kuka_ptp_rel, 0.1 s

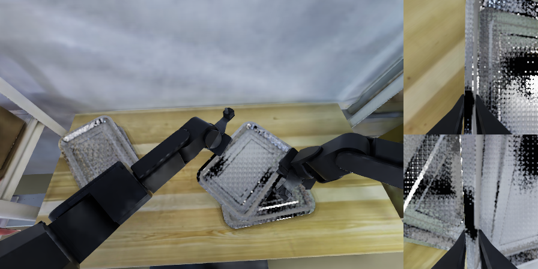R joints -34 52 74 -108 22 56 19, 398 -226 90, 18 18 -97, 67 70 26, 15. L joints 22 -10 -50 84 36 4 -65, 490 -47 95, 16 -45 -88, -66 -71 24, 14. Torso joints 20. Base. Camera 221 24 646, 50 1 -87, -1 -100 -1

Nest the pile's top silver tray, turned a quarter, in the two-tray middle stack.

R: PTP_REL {A1 2.81, A2 0.72, A3 -1.48, A4 -0.85, A5 -3.03, A6 -1.59, A7 4.07}
R: GRIP(0.0)
L: PTP_REL {A1 1.05, A2 0.50, A3 -1.01, A4 -1.89, A5 0.85, A6 -2.96, A7 0.24}
L: GRIP(0.0)
